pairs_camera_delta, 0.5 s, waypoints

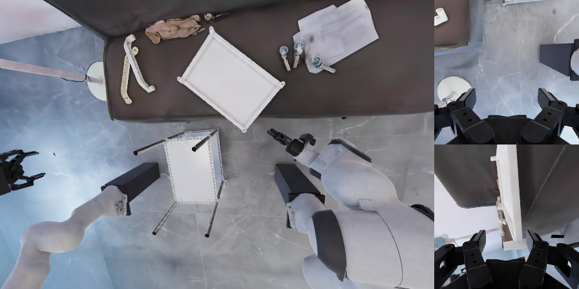R 264 -63 749, -80 -58 16, 20 1 98, 56. L -735 80 632, 16 -24 96, 2 97 24, 85. Camera 882, -17 23 -96

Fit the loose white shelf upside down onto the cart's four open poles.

R: position x=-13 y=-15 z=+15 rotation rx=+8.9 ry=-1.6 rz=+2.1 grip=-10
